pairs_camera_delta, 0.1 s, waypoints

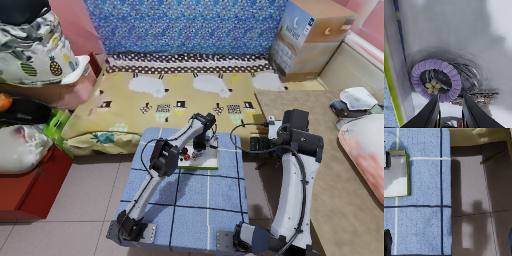R 277 79 642, 3 17 99, 100 7 -4, 98. L 40 117 958, -2 61 79, -3 79 -61, 21. Camera 869, 2 -63 -78

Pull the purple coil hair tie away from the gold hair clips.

R: position x=+0 y=+0 z=+0 | L: position x=-3 y=+19 z=+20 rotation rx=-2.4 ry=-1.1 rz=+1.4 grip=-1
